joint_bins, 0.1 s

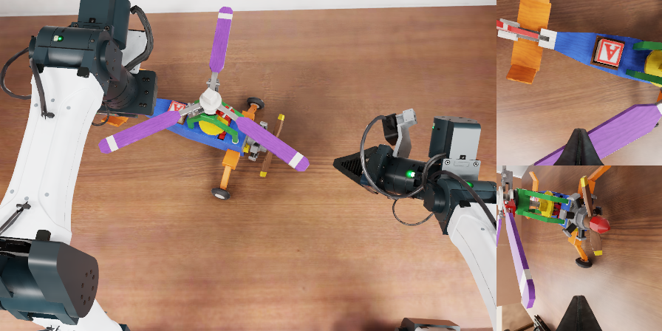R joints -5 75 42 -23 -52 26, 301 -140 173, 42 76 -49, 0 -54 -84, 0. L joints -7 105 106 -76 0 0, 395 200 228, 26 -3 -96, -12 -99 0, 0. Camera 24 20 904, 36 0 -93, -3 -100 -1

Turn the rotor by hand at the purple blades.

128 128 128 128 128 128 0 128 127 120 134 128 128 0
